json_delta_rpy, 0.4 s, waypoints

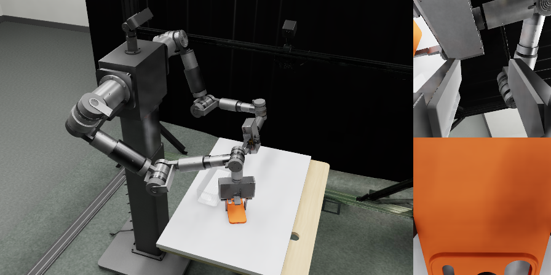R 533 -175 12, 1 0 -100, -91 -41 -1, 75. L 508 33 179, -1 -100 0, -26 0 96, 29. Camera 870 -1474 1298, -28 78 -56, 94 34 0

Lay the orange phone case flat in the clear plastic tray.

{"right": {"position": {"x": -0.5, "y": 0.0, "z": 5.8}, "rotation": {"roll": 0.0, "pitch": 0.0, "yaw": -0.1}, "grip": 0.89}, "left": {"position": {"x": 0.0, "y": 0.6, "z": -3.2}, "rotation": {"roll": 0.4, "pitch": 0.1, "yaw": 0.0}, "grip": 0.38}}
